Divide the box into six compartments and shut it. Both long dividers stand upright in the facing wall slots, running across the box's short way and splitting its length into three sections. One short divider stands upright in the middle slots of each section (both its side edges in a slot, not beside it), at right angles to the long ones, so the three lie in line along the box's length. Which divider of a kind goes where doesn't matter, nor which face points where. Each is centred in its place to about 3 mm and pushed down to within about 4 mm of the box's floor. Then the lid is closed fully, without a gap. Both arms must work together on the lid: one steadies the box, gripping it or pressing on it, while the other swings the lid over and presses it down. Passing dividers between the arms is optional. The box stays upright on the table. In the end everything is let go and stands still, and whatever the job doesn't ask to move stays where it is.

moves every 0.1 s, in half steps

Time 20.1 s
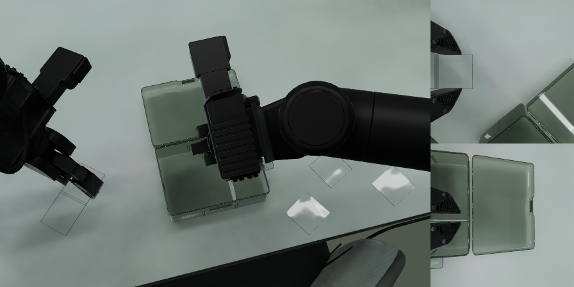C568 R502696327492594532597500523014e586619286 L450700312522597496587478455049e413595256

R477428485496500518500 L523470509497472477500
R483448484497500516500 L517478508497480483500
R475464474495502523507 L519478508498480481500
R462472459491502533507e538500486 L525472507497474477500
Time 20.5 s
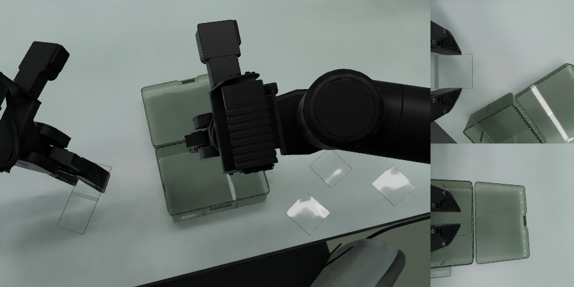C568 R496686323478593530596516522019e592617285 L454696312537593497589464471049e410596253

R458474448488502536510e541504478 L525468509495468474500
R461472451490502537507 L527468510496468472500
R460472448490502537505 L527468510496468472500
R462474449488504536500 L525470509495468474500
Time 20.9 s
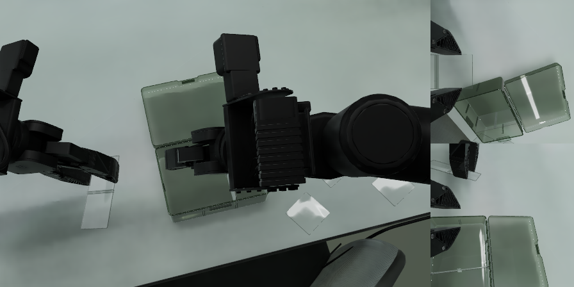C568 R487680314454585524589543518027e599619280 L460690313554584503584447493049e406599248

R463476451489502534500 L523472509497472477500
R470480459490502528500 L519476506498478481500
R477484466493502523500 L517478506497482483500
R486490481496502511500 L509484506500490490500
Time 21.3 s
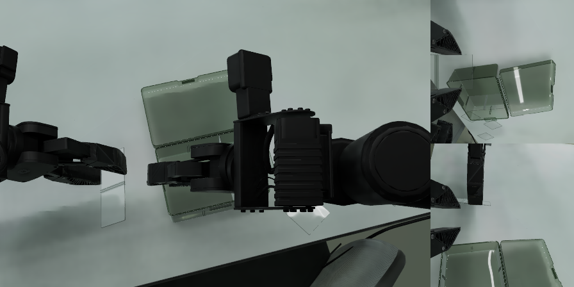C568 R482676307439577520579559515028e603621276 L463686313563577509577437506050e402601243

R489494483496500509500 L507488506502490492500
R485488484497500512500 L510484508500490492500
R487492483496500511500 L509486504500490492500
R489492485496500509500 L507486508501492494500
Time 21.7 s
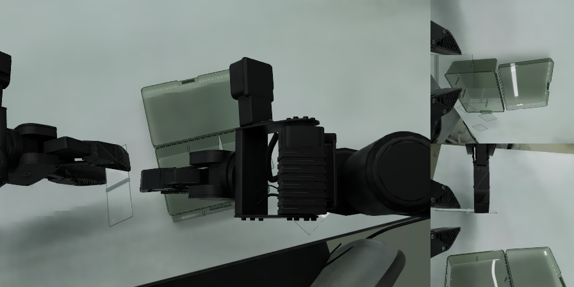C568 R479675304434573519575565513028e605622274 L465685313566574513573433512050e401602241

R492492488498502510500e505512485 L505488505499494494500
R490492488498502510500e505512485 L507486508499494494500
R491496486496500507500 L507488508501492494500
R492494488496500507500 L505490507501494494500
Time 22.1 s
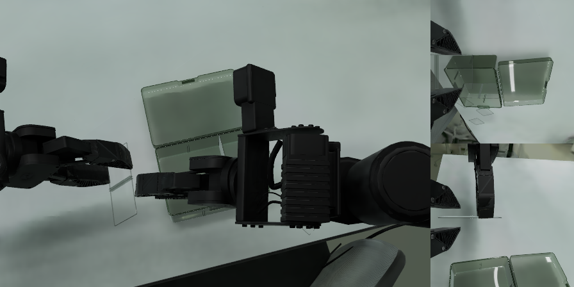C568 R477673302430569518571570512028e605623272 L466684313569571515569430516050e400603239

R495494493 L503492505
L500490508
L503490507
L503490507
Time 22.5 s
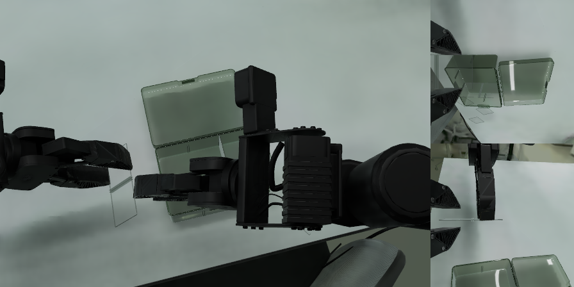C568 R477673301429568517570571511028e606624272 L466683313569571515569429517050e399603238

L503490507
L501494506
L499496504
L499498504
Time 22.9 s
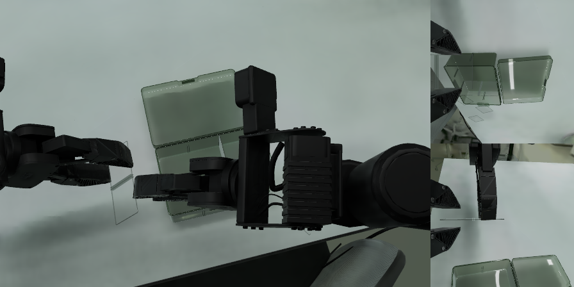C568 R477673301429568517570571511028e605624272 L466683314569570516568429517050e399603238

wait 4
R477520503 L500500500500498500490
R454538506500502498500
R463530500
R478516499
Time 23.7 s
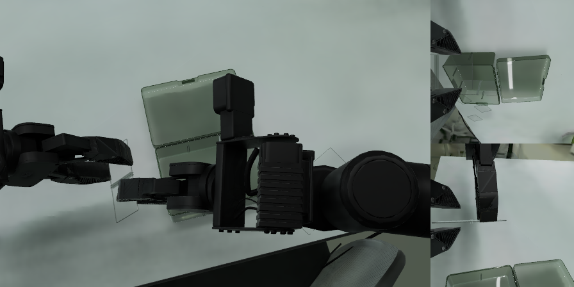C568 R471677302429568518570570510028e600627272 L466682314569570517568429517050e399603238

R486514507
R489510504500498500472
R496504499500498500472
R500502500502500498481
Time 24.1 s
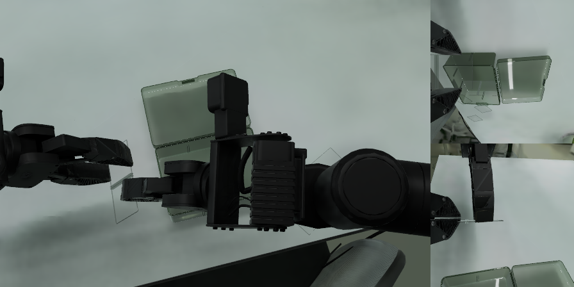C568 R469679303429568518570570510003e598628273 L466683314569570517568429517050e399603238

hold
hold
hold
hold
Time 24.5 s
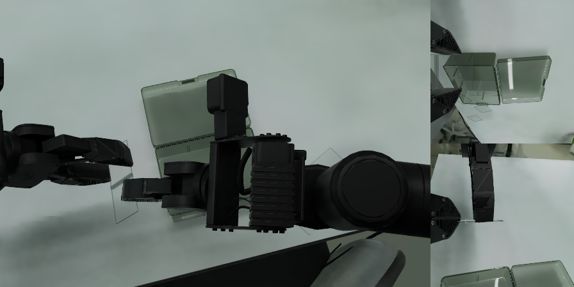C568 R469679303429568518571570511001e598628273 L466683314569570517568429517050e399603238

L500498500500500500514
L498498500500500500514
L488488497500502500515
L478478495500502500509
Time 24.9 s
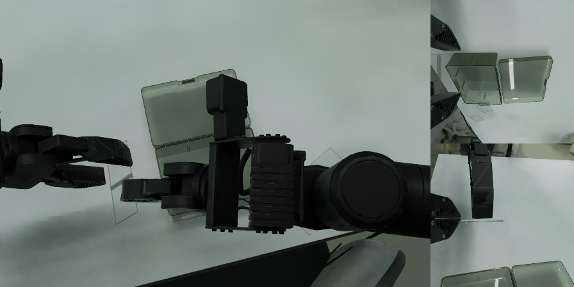C568 R469679303429568518571570511001e598628273 L465681313569570516568429517063e398602237

R515504505503498486500 L468464495507506504500
R530508511506498471500 L468456489515512505500
R532502513509496467500 L490466490522520505480
R528498510511494470500 L510482492523524505479
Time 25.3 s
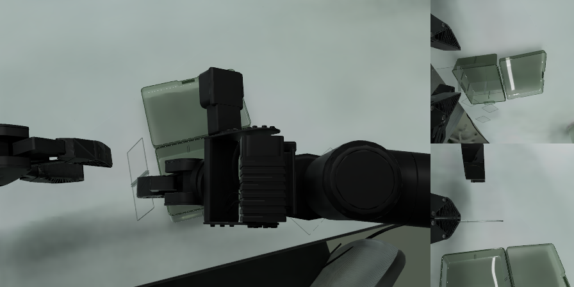C568 R476681305444580521583554514001e595626276 L461676311568571517572431502057e395599234

R532500513511496468500 L523490489525526505467
R532502513509496467500e472496518 L521492490525526505477
R530502513509496467500e468496518 L519494488525526505485
R531504517511498468500 L521494490525526505494
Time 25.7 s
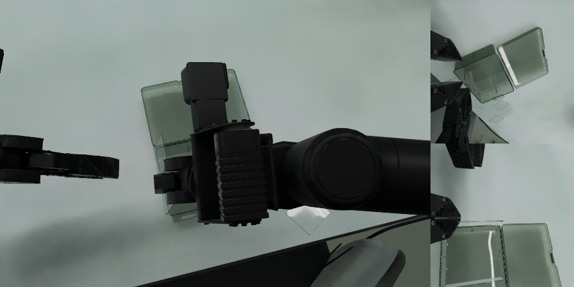C568 R483683307465590526593531519001e590625280 L465675309568571517573436476030e394598232

R529502516511496468500 L519494488525526505500
R530504513509496467500 L521496488523526505500
R516500510506496481500 L514496491514516503500
R513502507505496485500e483476523 L507498495504506501500
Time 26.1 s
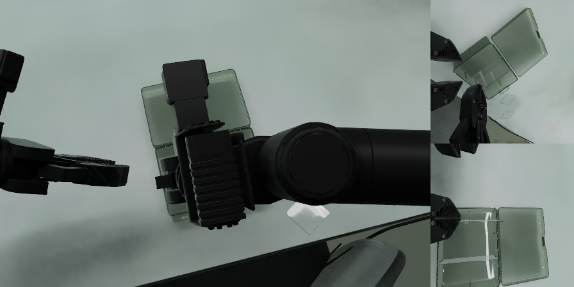C568 R489684309482593531597512522001e584623284 L468674308568571517570443458029e393598230

R521504509504498480500e482470527
R520502510506498481500
R512500509505498487500
R505506503502500492500
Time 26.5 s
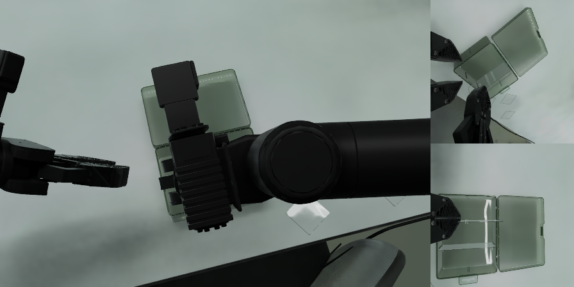C568 R492685311492594533597500523001e581619287 L468674308568571517570443457029e393598230

R500512502e495476515
R500516500e498472518
R503512505
R503508503
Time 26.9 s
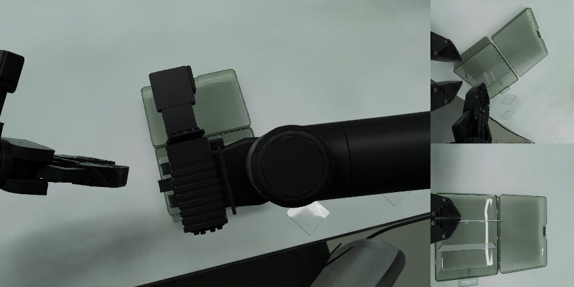C568 R492687311493594533597499523001e580616289 L468674308568571517570443457029e393598230

hold
Re503488507
Re503488507
hold
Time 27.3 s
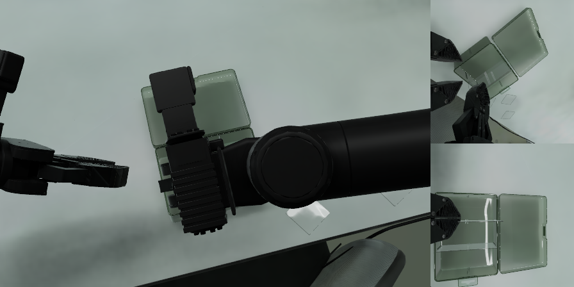C568 R492688311493594533597499523001e580615290 L468674308568571517570443457029e393598230

hold
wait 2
R502504500
R504508501500498502500
R504512501
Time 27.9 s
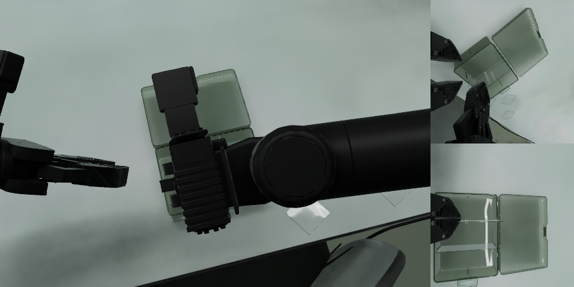C568 R492688311492594533597500523001e581615290 L468674308568571517570443457029e393598230

R504516499e498486508
R500518498e494484511
R502514502
R502508502
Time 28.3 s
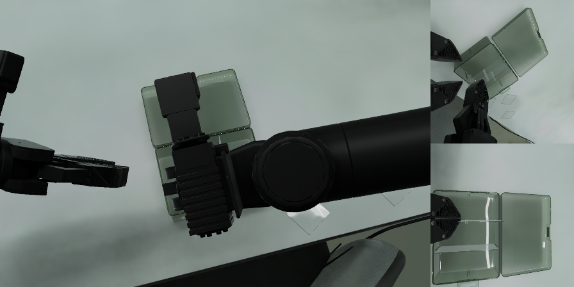C568 R492691311492594533597500524001e580613291 L468674308568571517570443457029e393598230

hold
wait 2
R500508500502500500504
R500516500
R501522496
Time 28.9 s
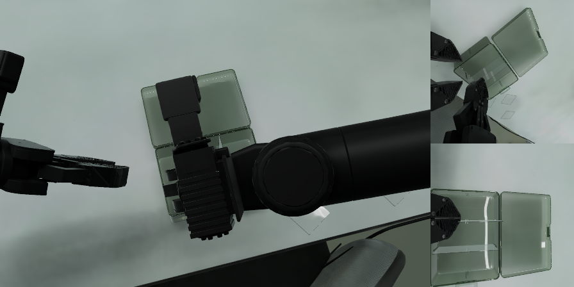C568 R492693311491594534597500524001e580614291 L468674308568571517570443457029e393598230

R501520496
R500524498e489494506
R500528500e489492506
R502530500
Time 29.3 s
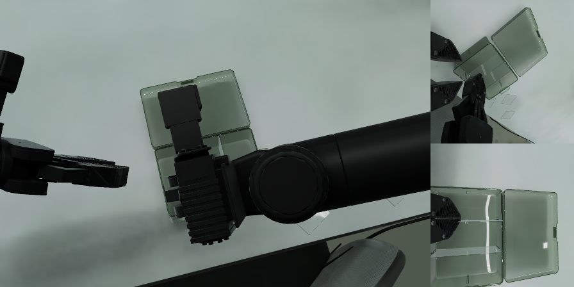C568 R492698311491594534597500524001e579614291 L468674308568571517570443457029e393598230

R500530500
R500524498
R500514498
R500504500500500500514
